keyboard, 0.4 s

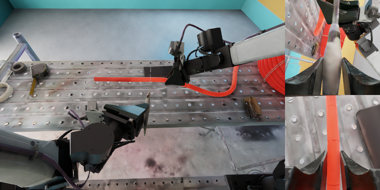R 113 431 387, -84 51 16, 19 2 98, 19. L 10 362 205, 44 20 87, 0 -97 22, 29. Camera 511, 2 81 58, 100 -2 0

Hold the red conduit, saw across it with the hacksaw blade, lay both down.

R> x19 L> x29
